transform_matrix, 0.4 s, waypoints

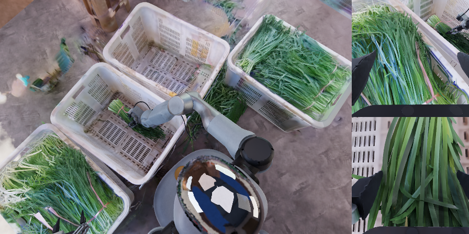R 613 6 102, 50 23 -83, 24 -96 -12, 86. L 299 449 579, 74 -30 -60, -39 -92 -2, 92. Camera 133 33 1486, 20 -18 -96, -66 -75 0
right matrix: 0.830 0.238 0.505 0.613 0.138 -0.964 0.227 0.006 0.541 -0.119 -0.833 0.102; gripper: 0.086
left matrix: 0.548 -0.395 0.737 0.299 -0.254 -0.918 -0.303 0.449 0.797 -0.021 -0.604 0.579; gripper: 0.092

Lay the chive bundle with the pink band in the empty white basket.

right matrix: 0.834 0.246 0.495 0.611 0.145 -0.962 0.233 0.007 0.533 -0.122 -0.837 0.103; gripper: 0.092
